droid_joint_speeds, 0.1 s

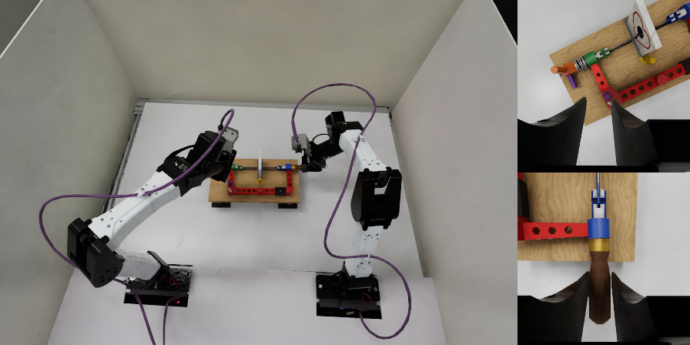R joints 7 120 97 -64 -43 -84, 395 -162 98, -3 69 -72, 100 5 0, 26. L joints -36 80 71 -36 -10 -8, 319 106 203, 65 -28 -71, -40 -92 -1, 30. Camera -108 -23 984, 47 2 -88, 5 -100 0

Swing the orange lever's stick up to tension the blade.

[0.04, 0.03, 0.03, 0.01, -0.04, 0.04, 0.84, 0.00, 0.00, 0.00, 0.00, 0.00, 0.00, 0.65]
